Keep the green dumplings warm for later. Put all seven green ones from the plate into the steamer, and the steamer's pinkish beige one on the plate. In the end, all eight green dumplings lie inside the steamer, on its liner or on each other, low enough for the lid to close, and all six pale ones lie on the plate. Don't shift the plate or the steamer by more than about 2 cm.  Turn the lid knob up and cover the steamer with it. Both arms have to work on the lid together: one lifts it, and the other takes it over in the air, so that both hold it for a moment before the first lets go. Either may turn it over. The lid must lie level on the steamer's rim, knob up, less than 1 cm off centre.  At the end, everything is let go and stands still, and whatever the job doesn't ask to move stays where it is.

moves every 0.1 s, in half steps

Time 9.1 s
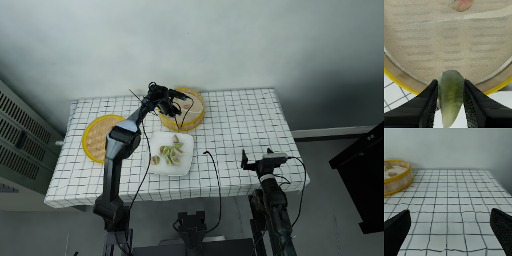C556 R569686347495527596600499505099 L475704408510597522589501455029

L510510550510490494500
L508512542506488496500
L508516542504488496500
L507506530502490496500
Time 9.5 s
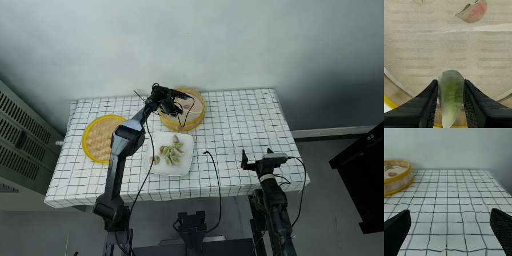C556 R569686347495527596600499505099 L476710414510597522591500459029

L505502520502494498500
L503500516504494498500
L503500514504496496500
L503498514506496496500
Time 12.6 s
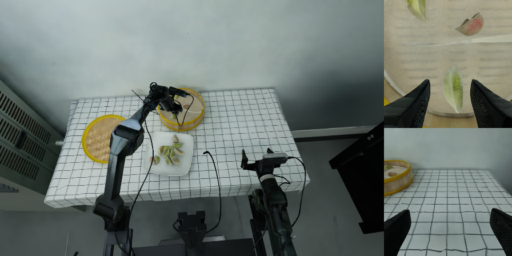C556 R569686347495527596600499505099 L476708417514595528590499456048

L523468515521544485500
L533484525521544485500
L541494532521544485500
L546498538523544485500
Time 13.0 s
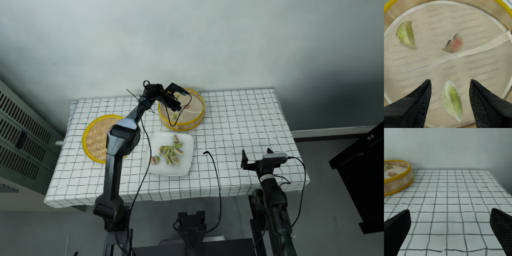C556 R569686347495527596600499505099 L481702422532588534575498434046

L548504542523544485500
L548508542523544485500
L550510542523544485500
L546520538521542485500
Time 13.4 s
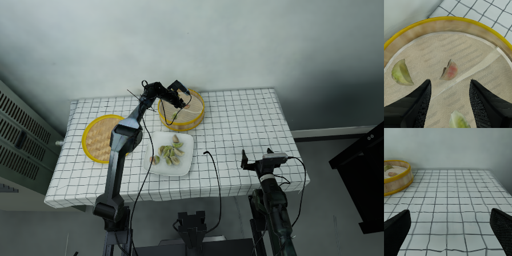C556 R569686347495527596600499505099 L488702428546581537561502421046

L543530532519540487500
L533546517510526492500
L524554507502516496500
L518552501498508498500
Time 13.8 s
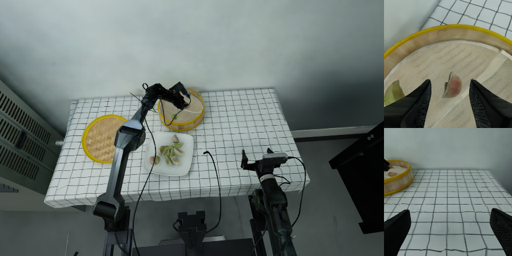C556 R569686347495527596600499505099 L492707433556575536548506412046

L514536501
L514530501
L514528501
L514530499
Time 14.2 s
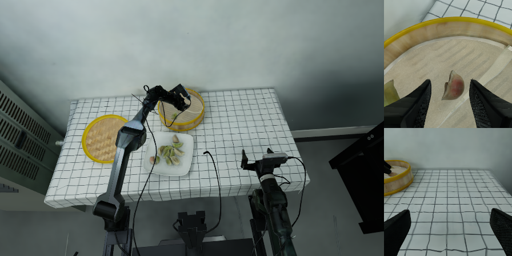C556 R569686347495527596600499505099 L493711434556575535548506412046

L514530499
L514530497
L512534497
L512534495
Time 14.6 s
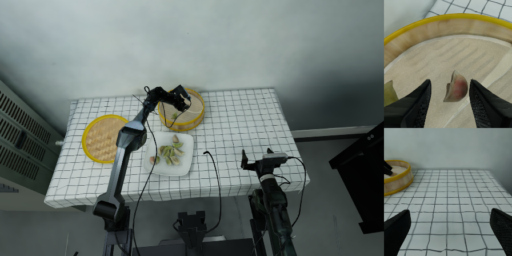C556 R569686347495527596600499505099 L493714435556575536548506412046

L512528495
L512520495
L512518493498502500495
L512516495498502500495
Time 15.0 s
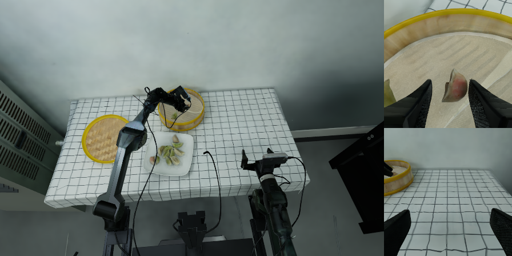C556 R569686347495527596600499505099 L493715435556575536548506413042

L512516493498502500492
L510514492498504500492
L506510494498502500492
L502506496498502500492
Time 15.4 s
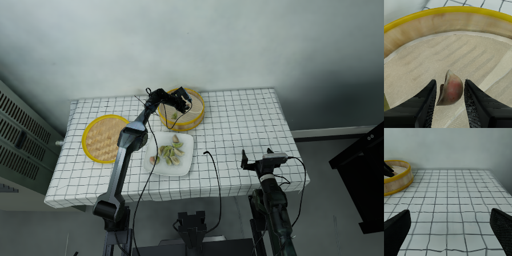C556 R569686347495527596600499505099 L494716434556575535547506412031

L500504498498500500492
L500500498500500500492
L500498500500500500492
L500500498500500500492
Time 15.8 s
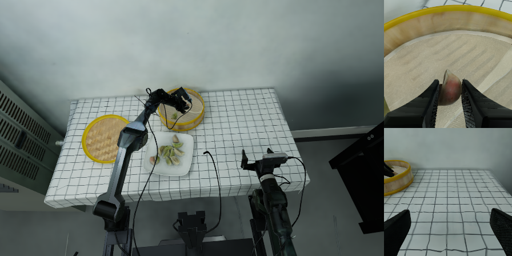C556 R569686347495527596600499505099 L494717434557575535547505412026

L500500498500500500495
L500500500500500500506
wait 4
L496476496
L490454494
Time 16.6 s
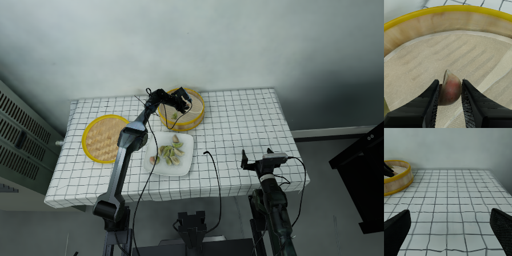C556 R569686347495527596600499505099 L494716434557575535547505412026

L485432485500498504500
L477414479502494508500
L467418467501490512500
L460428456499490514500
